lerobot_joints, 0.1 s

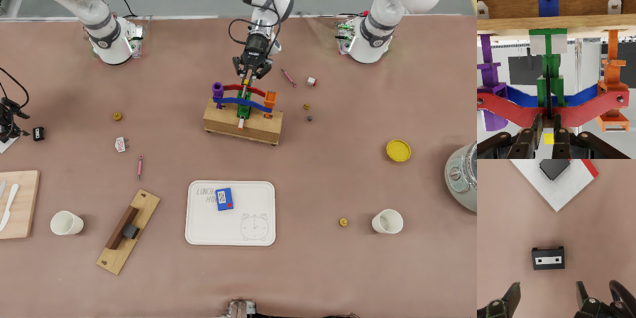R joints -5 13 -32 -134 22 132 22, 381 -776 78, -7 25 -97, -96 -27 0, 63. L joints -65 20 -20 -138 111 91 25, 302 26 224, 97 -23 1, 23 97 0, 14. Camera 852 20 1050, -33 -2 -94, -1 100 -2
{"right_j1.pos": -4.5, "right_j2.pos": 13.2, "right_j3.pos": -32.5, "right_j4.pos": -134.5, "right_j5.pos": 22.4, "right_j6.pos": 131.6, "right_j7.pos": 22.2, "right_grip.pos": 75, "left_j1.pos": -65.4, "left_j2.pos": 19.7, "left_j3.pos": -19.8, "left_j4.pos": -138.1, "left_j5.pos": 110.9, "left_j6.pos": 90.7, "left_j7.pos": 24.6, "left_grip.pos": 17}

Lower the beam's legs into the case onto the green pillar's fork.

{"right_j1.pos": -4.5, "right_j2.pos": 13.2, "right_j3.pos": -32.5, "right_j4.pos": -134.5, "right_j5.pos": 22.4, "right_j6.pos": 131.6, "right_j7.pos": 22.2, "right_grip.pos": 76, "left_j1.pos": -65.3, "left_j2.pos": 19.4, "left_j3.pos": -19.8, "left_j4.pos": -138.1, "left_j5.pos": 110.7, "left_j6.pos": 90.8, "left_j7.pos": 24.8, "left_grip.pos": 0}
